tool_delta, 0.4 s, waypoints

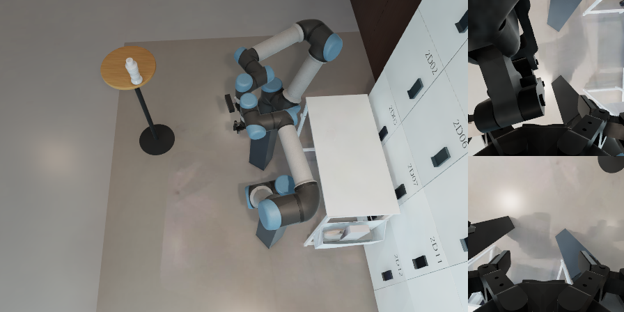R 39 1525 1004, -1 100 1, -27 -1 96, 85. L 72 1521 906, 3 100 4, 100 -3 -2, 85. Camera 1838, 0 89 45, 100 0 0

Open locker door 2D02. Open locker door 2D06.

R500500500 L443680534469501521500
